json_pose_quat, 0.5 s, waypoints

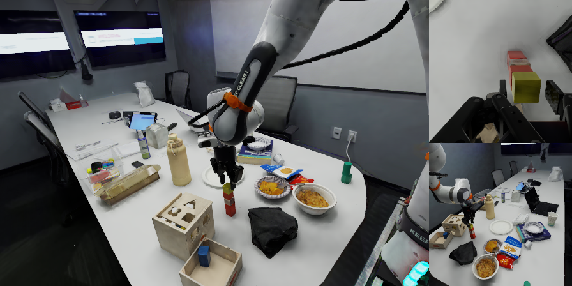R 518 85 144, -3 0 -100, -100 -8 3, 49. Camera 42 499 615, 71 -56 -43, -65 -76 -10
{"arm": {"position": [0.518, 0.085, 0.144], "rotation": [0.008, 0.736, -0.677, -0.012], "gripper": 0.049}}

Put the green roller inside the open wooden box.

{"arm": {"position": [0.487, 0.030, 0.188], "rotation": [0.009, 0.657, -0.754, -0.011]}}
